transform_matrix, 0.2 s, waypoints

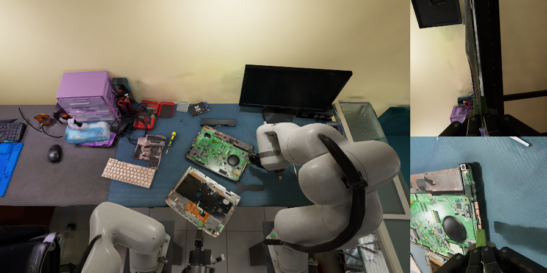R 355 -168 49, 23 44 -87, -41 -76 -50, 0. L 61 79 11, 100 -7 0, 0 0 -100, 5. Camera -118 33 1178, 48 2 -88, 1 -100 -2
right matrix: 0.884 -0.408 0.229 0.355 -0.468 -0.764 0.445 -0.168 -0.006 -0.500 -0.866 0.049; gripper: 0.000
left matrix: -0.066 -0.004 0.998 0.061 -0.998 0.002 -0.066 0.079 -0.002 -1.000 -0.004 0.011; gripper: 0.005

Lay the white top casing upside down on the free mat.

right matrix: 0.883 -0.409 0.229 0.355 -0.469 -0.763 0.445 -0.168 -0.008 -0.500 -0.866 0.049
left matrix: -0.069 -0.005 0.998 0.062 -0.998 -0.002 -0.069 0.078 0.002 -1.000 -0.005 0.005; gripper: 0.000
